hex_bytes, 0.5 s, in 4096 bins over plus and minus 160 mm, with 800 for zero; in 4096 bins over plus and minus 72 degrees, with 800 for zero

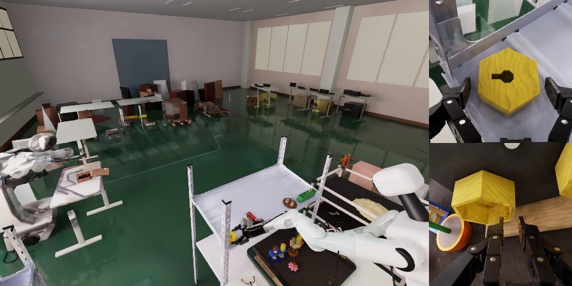R 700 1356 1140, -77 55 32, 62 50 61, 17. L 111 1105 955, -82 55 14, 8 -13 99, 84. Camera 1421, 0 42 91, 100 0 0

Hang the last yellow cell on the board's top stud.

7DC6F94CE89D85B490D1A81780081880380A7F8C01
